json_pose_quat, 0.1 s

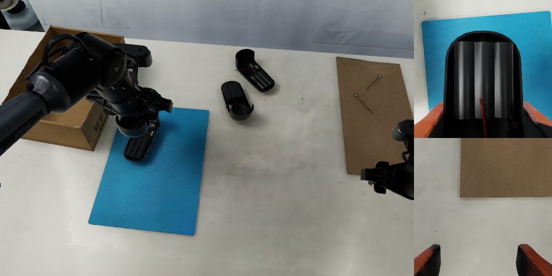R 289 -355 131, 39 -2 -92, -7 -100 -1, 69. L 397 148 147, 29 -7 -95, -11 -99 4, 58. Camera -3 -25 722, 52 4 -85, 8 -100 0
{"right": {"position": [0.289, -0.355, 0.131], "rotation": [0.004, 0.980, -0.033, 0.198], "gripper": 0.069}, "left": {"position": [0.397, 0.148, 0.147], "rotation": [0.029, 0.987, -0.050, 0.149], "gripper": 0.058}}

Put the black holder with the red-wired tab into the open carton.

{"right": {"gripper": 0.070}, "left": {"position": [0.412, 0.178, 0.150], "rotation": [0.028, 0.985, -0.053, 0.161], "gripper": 0.054}}
